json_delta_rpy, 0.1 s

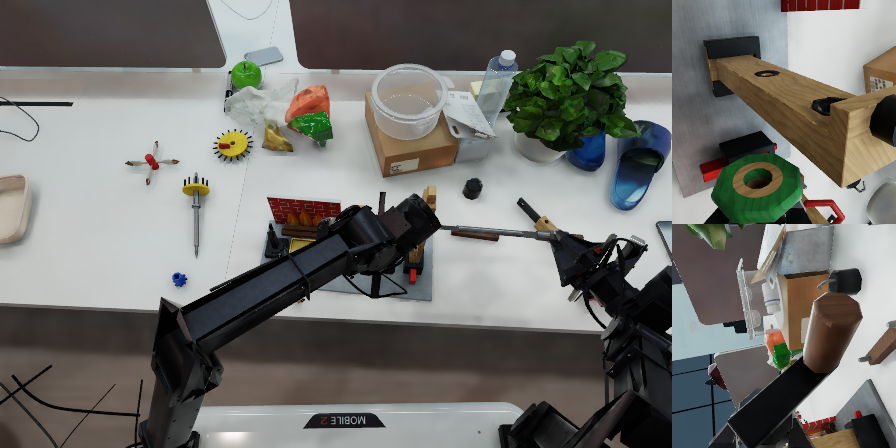R 311 -376 171, 90 38 -22, -25 3 -97, 22. L 320 -66 169, 49 -6 -87, 86 -12 50, 21. Camera -20 -14 863, 48 3 -88, -2 -100 -4

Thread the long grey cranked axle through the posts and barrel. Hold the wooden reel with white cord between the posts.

{"right": {"grip": 0.01}, "left": {"position": {"x": 2.4, "y": 0.0, "z": -0.5}, "grip": 0.00}}
